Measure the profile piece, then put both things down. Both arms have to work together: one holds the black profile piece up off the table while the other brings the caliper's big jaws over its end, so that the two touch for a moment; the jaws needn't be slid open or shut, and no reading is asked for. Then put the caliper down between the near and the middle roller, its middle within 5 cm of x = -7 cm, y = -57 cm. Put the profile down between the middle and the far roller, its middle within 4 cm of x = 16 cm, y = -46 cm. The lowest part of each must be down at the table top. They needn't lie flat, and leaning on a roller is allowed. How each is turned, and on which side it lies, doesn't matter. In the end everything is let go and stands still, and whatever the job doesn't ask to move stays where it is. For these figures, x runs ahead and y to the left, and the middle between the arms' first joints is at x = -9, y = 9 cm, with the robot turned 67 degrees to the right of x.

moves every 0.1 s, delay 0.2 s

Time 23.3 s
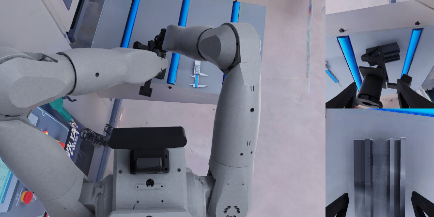C573 R489789397462593502507501600080e553656340 L493744366492594533403485520051e428621303

R501500502
R503487501
R504474501
R507466503
R508468505
R509476503
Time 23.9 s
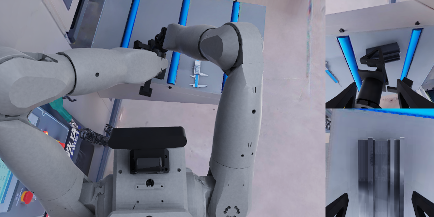C573 R490784397462593502507501600080e554653338 L493744366492594533403485520051e428621303

R508483500e500486490
R505490499e497490493
R505492500
R502491500
R503491500
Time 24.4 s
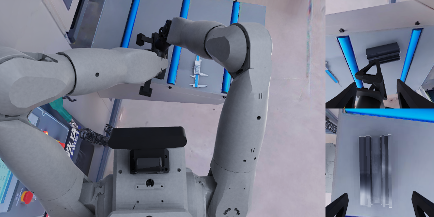C573 R494775398462592503508500600080e556646333 L493744366492594533403485520051e428621303

R503491501
R504492501
R504492501
R504492501
R503494501
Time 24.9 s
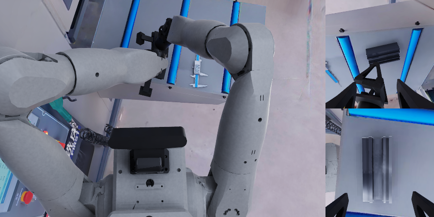C573 R494772398462592503507500600080e556644332 L493744366492594533403485520051e428621303

R503496501
R503498501
R502499501e497498498
R502499501e496498499
R502499501
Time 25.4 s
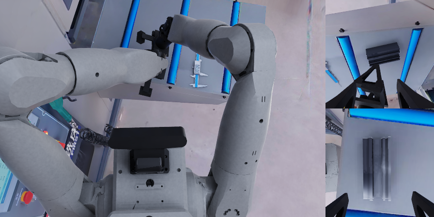C573 R494770398462592503507500600080e557643331 L493744366492594533403485520051e428621303

hold
hold
R500498500
hold
hold
hold
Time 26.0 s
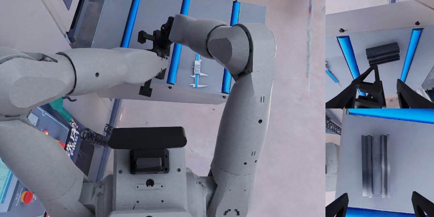C573 R495770398462592503508500600080e556643331 L493744366492594533403485520051e428621303

hold
hold
hold
hold
hold
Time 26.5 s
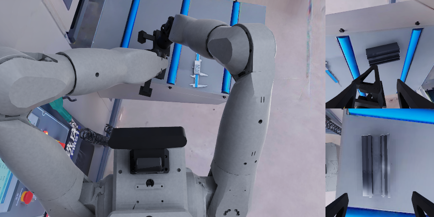C573 R495770398462592503508500600080e556643330 L493744366492594533403485520051e428621303

hold
hold
hold
hold
hold
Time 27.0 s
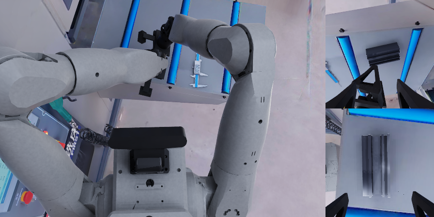C573 R495770398462592503508500600080e556643330 L493744366492594533403485520051e428621303

hold
hold
hold
hold
hold
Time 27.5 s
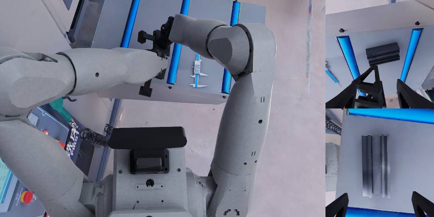C573 R495770398462592503508500600080e556643330 L493744366492594533403485520051e428621303

done
